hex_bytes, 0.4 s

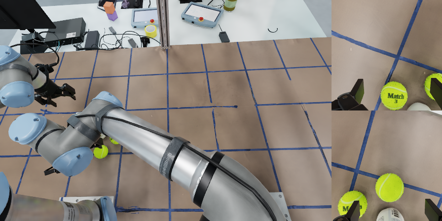R -354 645 117, 0 100 0, -94 0 -33, 87. L -525 643 349, 0 100 0, 93 0 38, 88. Camera 784, -5 91 41, 100 6 0

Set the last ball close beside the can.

7FF805803800800800000800800800800800800000
